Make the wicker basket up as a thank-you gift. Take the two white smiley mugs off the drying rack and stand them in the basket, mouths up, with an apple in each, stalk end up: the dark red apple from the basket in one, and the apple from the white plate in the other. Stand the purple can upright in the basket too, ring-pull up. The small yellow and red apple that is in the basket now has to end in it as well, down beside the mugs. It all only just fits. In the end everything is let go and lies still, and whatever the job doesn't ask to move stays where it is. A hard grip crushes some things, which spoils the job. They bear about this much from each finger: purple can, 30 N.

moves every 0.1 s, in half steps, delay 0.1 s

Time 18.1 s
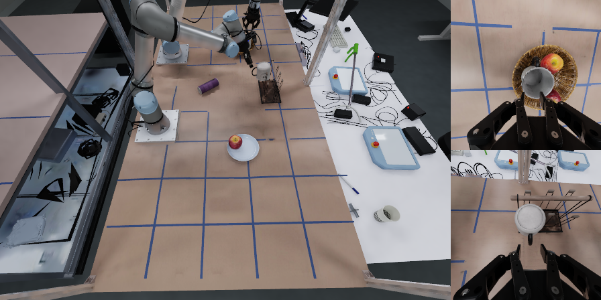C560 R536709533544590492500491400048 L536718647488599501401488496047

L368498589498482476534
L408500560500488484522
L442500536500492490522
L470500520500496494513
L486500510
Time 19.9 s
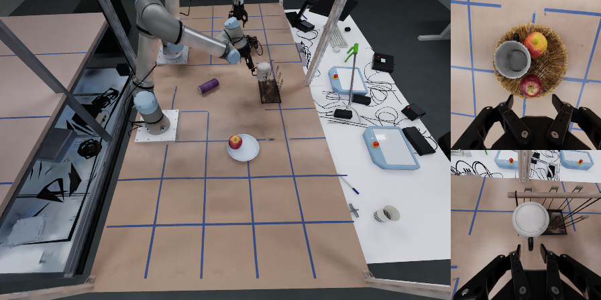C560 R540718532545589495501493400048 L517721660500600500401500487089

R524552496 L498618498
R516534496 L498600498
R510520498 L498580498
R506510500500500500460 L498554498
R504506500500500500460 L498534500
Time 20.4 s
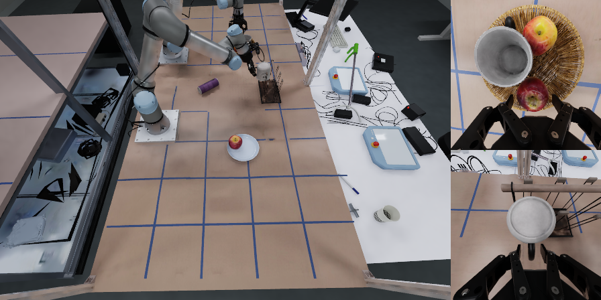C560 R543725531546589495502493400048 L517736659500600500401500487089

R504504500500500500460 L498516500500500500460
L498506500500500500460
R502502500500500500461 L498502500500500500460
R500500500500500500475
R500500500500500500489 L498502500500500500460
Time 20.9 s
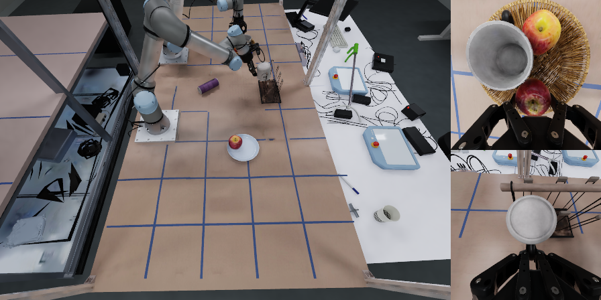C560 R543726531546589495502494400012 L517739659500600500401500487075

R500500500500500500489 L498502500500500500460
R500500500500500500489 L498502500500500500460
R498490500 L498490500500500500460
R496480502 L498478500
R492450504 L498448500
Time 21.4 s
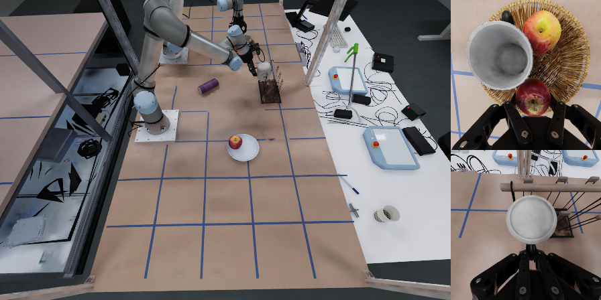C560 R544726531546589495502493400012 L517738659500600500401500487074

R488420506 L500418500
R484390508 L500388500
R480370510 L500368500
R474364516506502498490 L506370492
R470364524512504496490 L512376484
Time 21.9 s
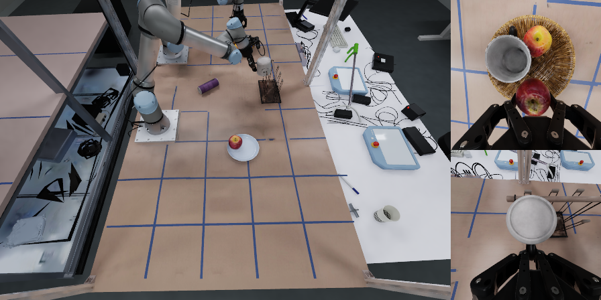C560 R542714532545589495501494400012 L517726659500600500401500487073

R458380552536514494490 L528404464
R448396576558522492490 L542432446
R438412602582532492490 L556458430
R429426620598538494490 L564476418
R425434630610540498490 L568494416
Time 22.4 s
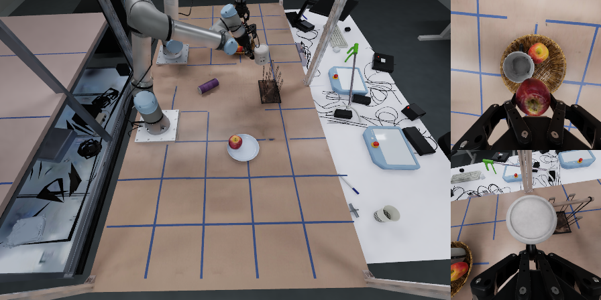C560 R536698540549587510493515401012 L522713654500600500401500487073

R421438636616538503490 L568504416
R419438638620536511490 L556524430
R417438638620532515490 L542542446
R417438638620528525490 L528560464
R415438638620522531490 L516572480
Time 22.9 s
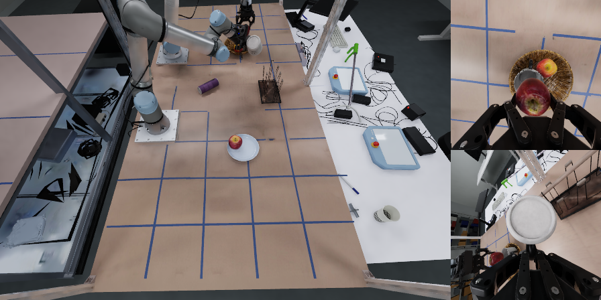C560 R525689560553570548474567431012 L531714642500600500401500487073

R415442638618516539490 L508570490
R413444638618510543490 L502568494
R413444636616502549490 L500552498
R413444634614496554490 L500540498
R417448624604490554490 L498526500
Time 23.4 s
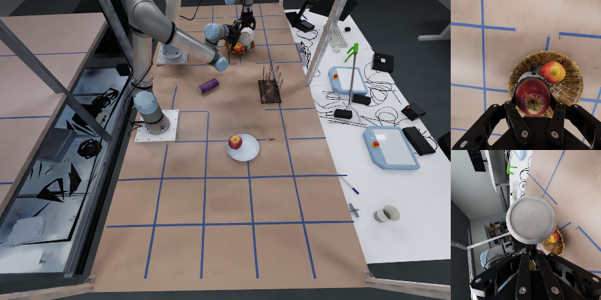C560 R514680582548539578454587485012 L532723640501600500401501487073

R424450614596488550490 L498516500
R438460590576488540490 L498510500500500502514
R450470570558490532490 L498508500500500502513
R466482546538492520490 L498490500500500502513
R478488528522494512490 L498474500500500502513
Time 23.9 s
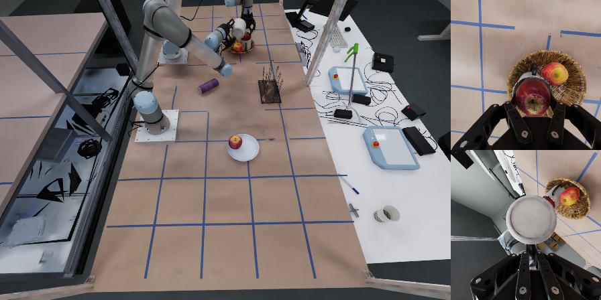C560 R504673597538510592434573520012 L532726640500600500401500487073

R486494514512496506490 L498436498496502500513
R492496508506498504490 L496404498494504498500
R494498504 L484394490474516494460
R496498502 L470394482456528490460
L456406474434540486460
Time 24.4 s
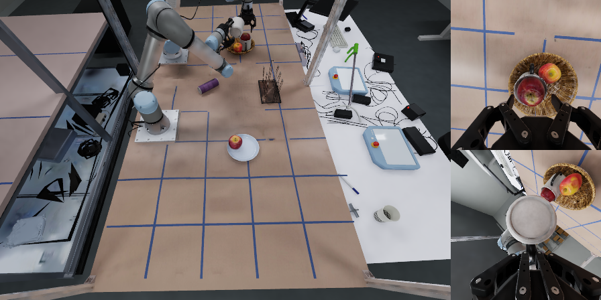C560 R502672600537504593431568524012 L531717640500600496401499490086

L446414468420550482490
L440420464412554476462
L436422462406554470478
L436422462404552464491
L436422462404550458490
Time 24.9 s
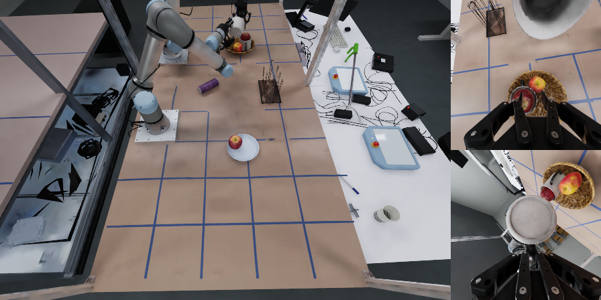C560 R502672600536504593431568524012 L522706635501590456401508514043

L436422464404544450500
L436424464404540446500
L438426466404532442500
L438426468404528440500
L446432472412520444500
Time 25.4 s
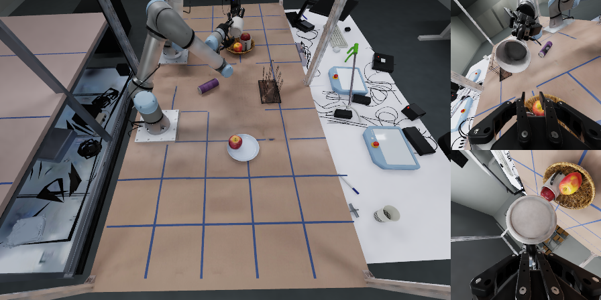C560 R502672600536504593431568524012 L512695628502556417413541525037

L450438476422516448500
L462450484440510460500
L472462488454506468500
L484474494470504480500
L492484498482502488500
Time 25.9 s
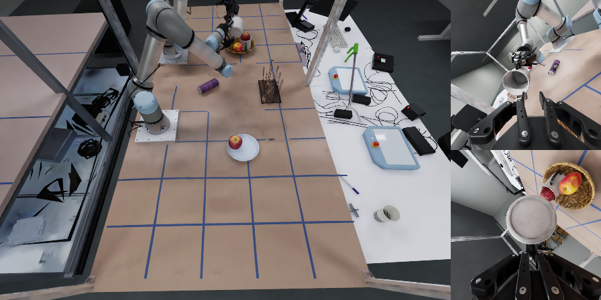C560 R502672600536504593431568524012 L504687625503520402428568511037

L496490500492500494500
L498494500
hold
hold
hold
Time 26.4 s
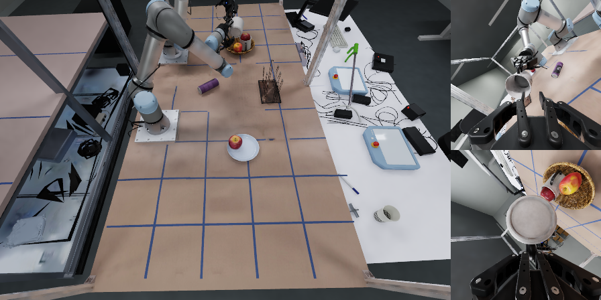C560 R502672600536504593431568524012 L504685625504514401430571508037

hold
hold
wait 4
L510510480494508500500
L520518460488516502500
L520520428488516502500
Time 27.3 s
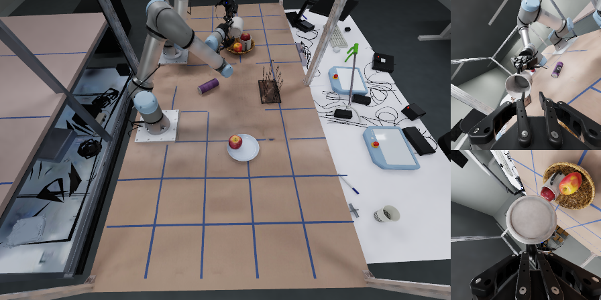C560 R502672600536504593431568524012 L504685624503514401430571508037

L516520404490514502500
L510518394494508502500
L504514394496506502500
L500512414
L498506434
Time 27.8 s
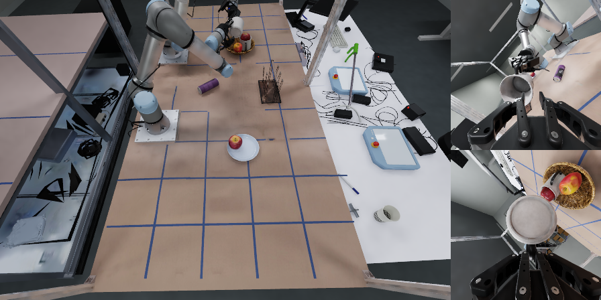C560 R502672600536504593431568524012 L506688611497510401430571509037

L498504456500500500464
L500502474500500500464
L500502486500500500464
L500500492
L500500496500500500476
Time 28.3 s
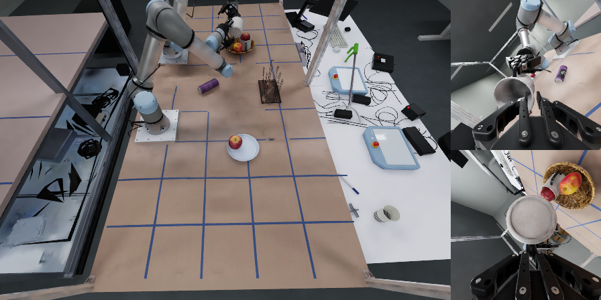C560 R502672600536504593431568524012 L506689604496509401430571509016

L500500498500500500492
L500500498500500500492
L500500498500500500492
R500500502500500500537
R500500500500500500537
R500500500500500500537
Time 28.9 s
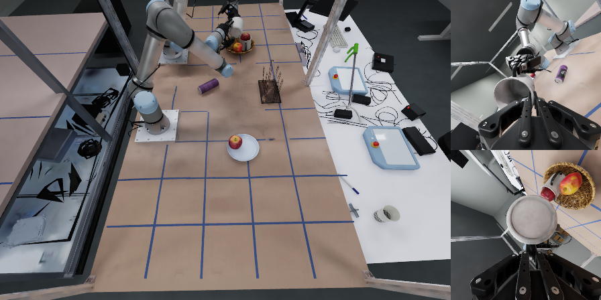C560 R502672600537504593431568524012 L506689604497510401430571509008

R498500500500500500537
R494500488500500500532 L502494524
R488500474500500500516 L506490548
R474498436 L504492576520496504492
R464494402498500500500 L500498596542490508492
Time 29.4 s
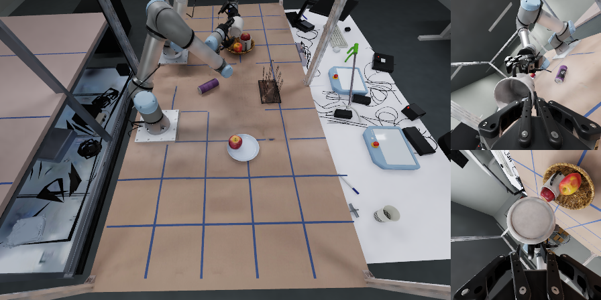C560 R501672599537504593431568524048 L506688606497510401430571509008

R461490366488498498500 L492508604568484512492
R461484342480498496500 L484514606590478516492
R469480324468498494500 L480520606602472518492
R475478314458496494500 L478522608610466518492
R479476308452496494500 L478522608614462516492
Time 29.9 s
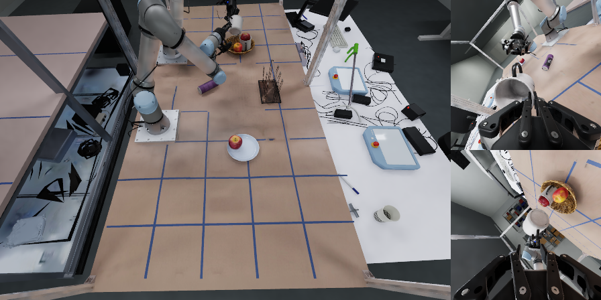C560 R497670579536511593432571518048 L504690620502544410425560528008

R481476306450494494500 L478522610614458514492
R481476304448492494500 L478520612614456510492
R481476302448490494500 L478520612614454508492
R481476302448490496500 L478516604606456504492
R479476302448488496500 L480512598598458502492
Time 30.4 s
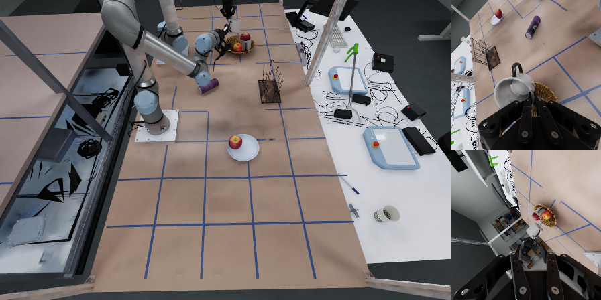C560 R495666550534534588434575497048 L500694636511587452414533539008

R479478314452488496500 L484508578578466500492
R479478324454488498500 L488504560560472500492
R481480356462488498500 L492502540538482498492
R484484386470490498500 L496500524522488498492
R486490426482494500500 L498500514512494500492
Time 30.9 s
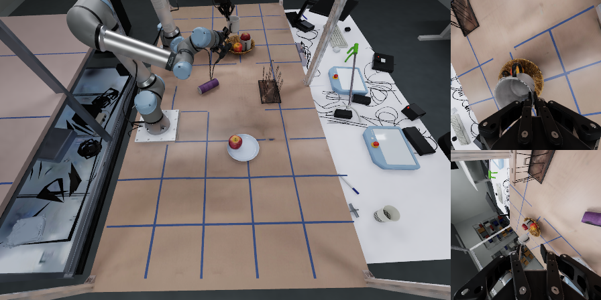C560 R494663523531554579436573475048 L498696647515598490408518534008

R490494456490496500500 L500500508506498500492
R494496478 L500500504
R498498490
R498498494
hold
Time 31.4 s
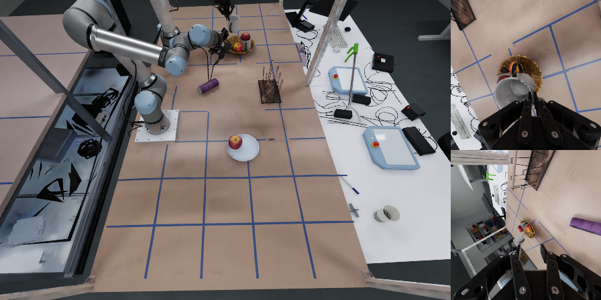C560 R492662516529558576437571469048 L498696648515599494407516533008

hold
hold
hold
hold
hold
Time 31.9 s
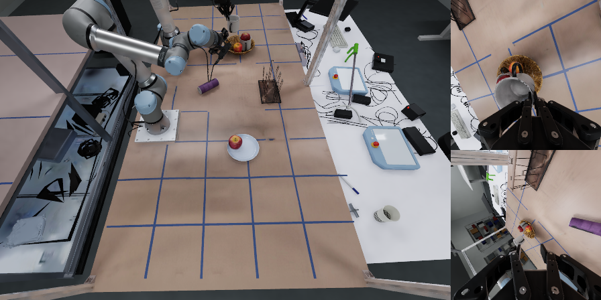C560 R492662516529558576437571469048 L498696648515599494407516533008

R500498480494498500500 L502510504500504500492
R498494456488496498500 L504520506500508500492
R496486406474492498500 L506544512502514500492
R493480362464488498500 L506566514502518498492
R489476328454484500500 L504592512502516498492
R485472306450480500500 L502610510500512498492
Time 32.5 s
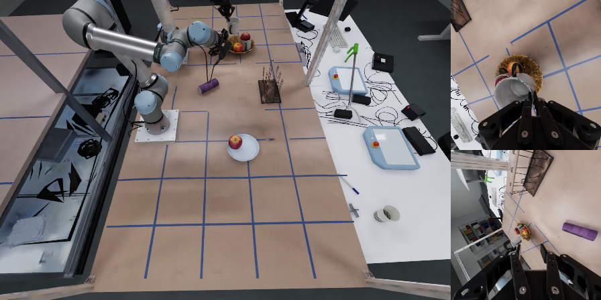C560 R492660506527565571439569461048 L499700649515599494409516538008

R483470296448478502500 L502624506500508500492
R481468290446476502500 L500630504
R481468288446474504500 L500628502
R481468288446474506500 L498622500
R483468286448474506500 L498602500
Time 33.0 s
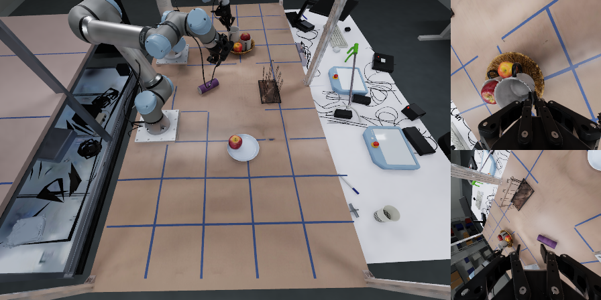C560 R491656476520582553444554437048 L499718650515599493411516542008

R483468286448474508500 L498584500
R483468284448472508500 L498560500
R485468284448472510500 L498542500
R485468284450472510500 L500526500
R485466284450472512500 L500514500
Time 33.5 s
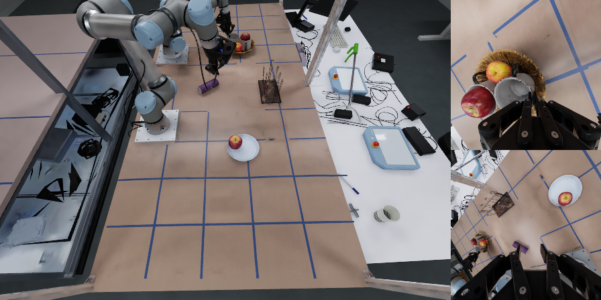C560 R488651444511595530453532418048 L499730650515599493411516542008

R485468288452472514500 L500508500500500500519
R487468294452472514500 L498506500500500500519
R489474328460476512500 L498506498500500500519
R491478362468482510500 L498506498500500500519
R496486408480488508500 L498504500500500500511
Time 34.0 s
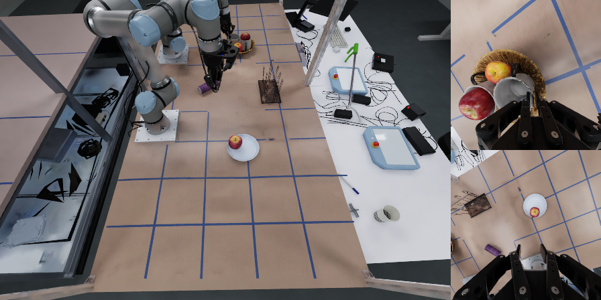C560 R486646413503600507464508407048 L499731650515599494411517542021

R498492444488492504500
R498496470494496502500
R500498484
R500500492
R502500496
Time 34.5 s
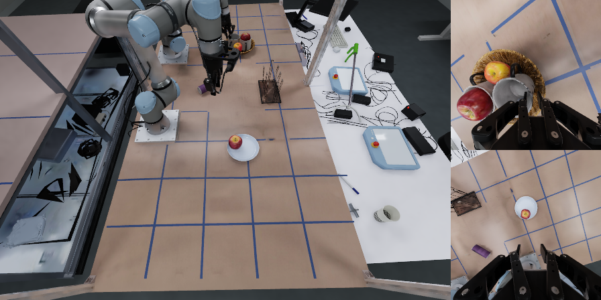C560 R486645404500600500468500405048 L499731650515599494411517542027

hold
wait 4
L498484500
L496468500
L492432496
L488402492500498500500
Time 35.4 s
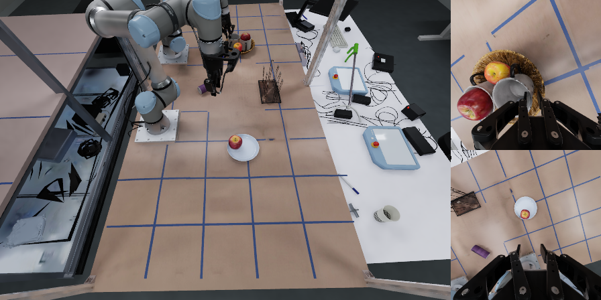C560 R486645404500600500468500405048 L498730650515599493411516542027

L490412442494492498540
L492432394490486498540
L497460344486482498540
L501480310484480498540
L501494288482478498540
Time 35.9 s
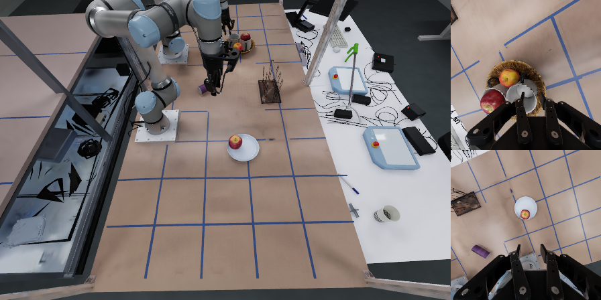C560 R486645404500600500468500405048 L497719639516598491409518537047

L501500278482476498534
L501502274482476498521
L501504272480476498522
L501504270480476500513
L501506270480476500500
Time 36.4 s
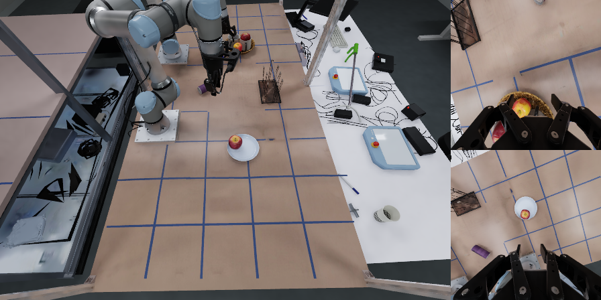C560 R486645404500600500468500405048 L498719607519597484406522524087

L501508270480476500500
L503506270480476500500
L503506270480476500500
L503504270480476500500
L503504270480476500500
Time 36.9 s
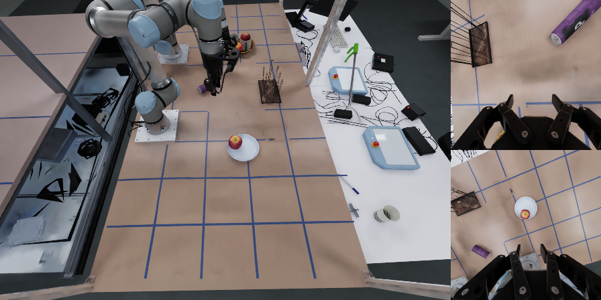C560 R486645404500600500468500405048 L498720572521595476403524510089

L503504270478478502500
L503506270478478502500
L503506270478478502500
L501506268478478502500
L501506268478478504500
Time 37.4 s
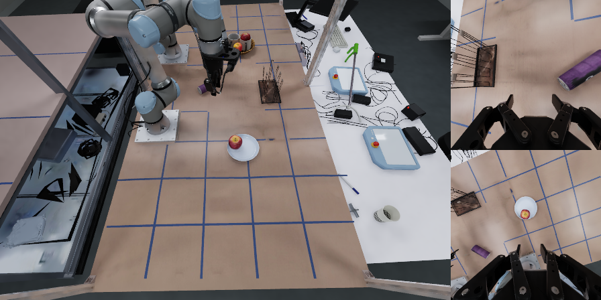C560 R486645404500600500468500405048 L499721538523592469403523495089

L501506268478478504500
L501506268478478504500
L503506268478478504500
L503506268478478504500
L503506270478478506500
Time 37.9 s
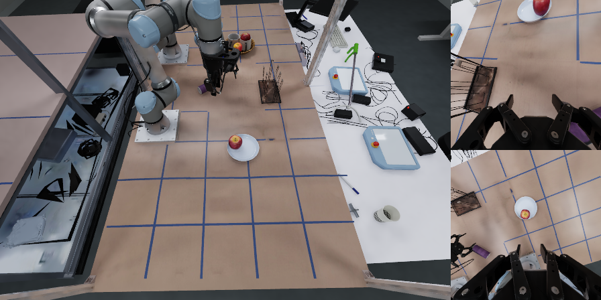C560 R486645404500600500468500405048 L500722504526589461404520482089

L501506270478478506500
L501506270478478506500
L501506270478478506500
L501506270478480506500
L501506270478480506500
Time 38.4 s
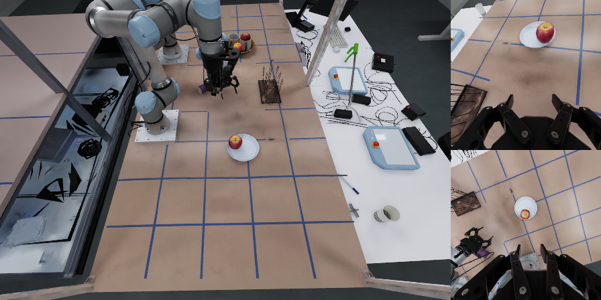C560 R486645404500600500468500405048 L501723469528585454406514469089

L501506270478480508500
L501506270478480508500
L501508272478480508500
L501508274478480508500
L499506308480484506500
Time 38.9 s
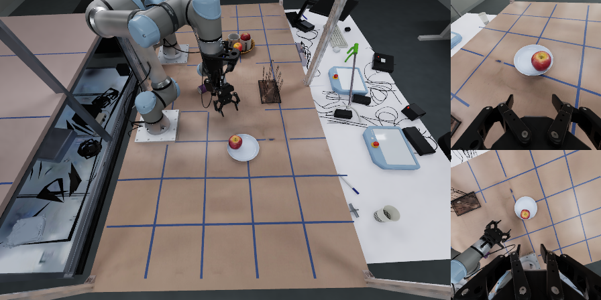C560 R486645404500600500468500405048 L501724435530580448410506458089

L499506342484486506500
L498504394490490504500
L498504436494494502500
L498502466
L498502484
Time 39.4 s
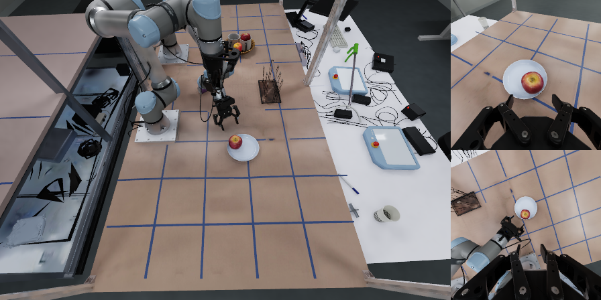C560 R486645404500600500468500405048 L502724413531577444412500452089

L498500492
L498500496
hold
hold
hold
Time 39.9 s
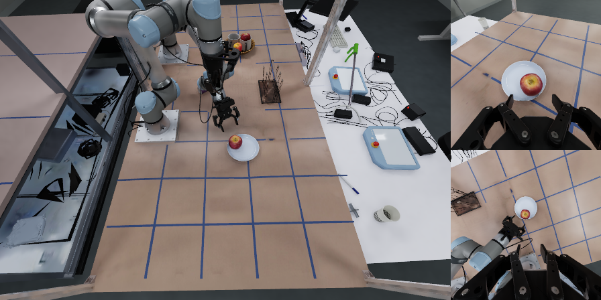C560 R486645404500600500468500405048 L501724412531577444413500451089

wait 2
L506514490
L512526478
L524550458
L532570440
L536580434
L536586434
L530572446
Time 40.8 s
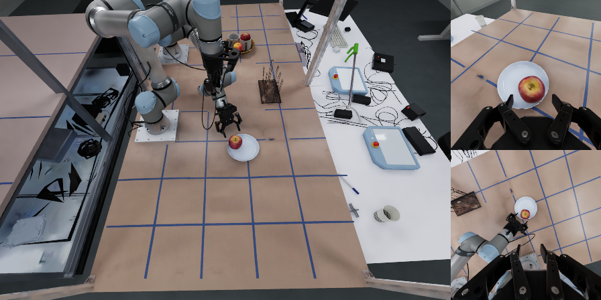C560 R486645404500600500468500405048 L505732405531577444413500451089

L524558458
L516538472
L510524484
L506510492500500500460
L502502496500500500460
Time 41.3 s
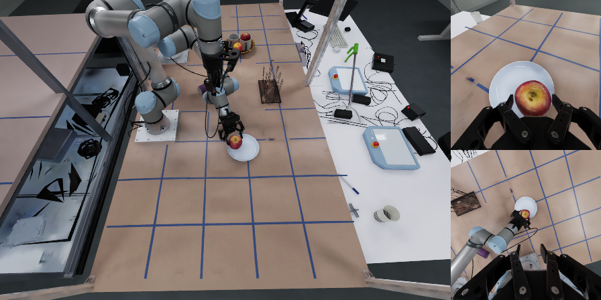C560 R486645404500600500468500405048 L508740399531577444413500451089

L502500498500500500460
hold
L500500500500500500460
L500500500500500500460
L500500500500500500460
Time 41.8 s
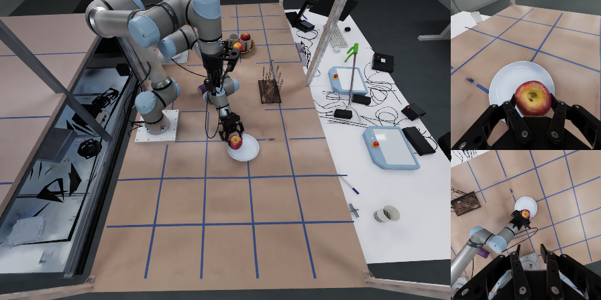C560 R486645404500600500468500405048 L508740399532577444413500451076

L500482500500500500460
L500464500
L500432516500498502490
L500400530500496502490
L500404584502488502490
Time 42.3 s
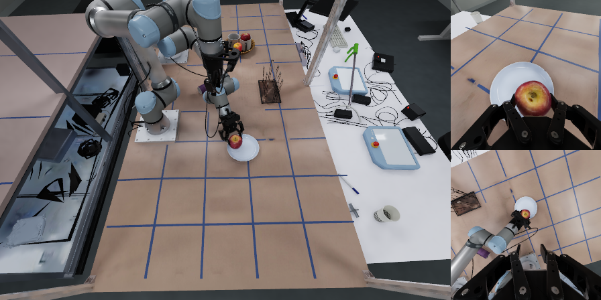C560 R486645404500600500468500405048 L508737399531577444413500451076

L503420636502482504490
L505440680504476504490
L503452708504472504490
L503460722504470504490
L501466730504468504490
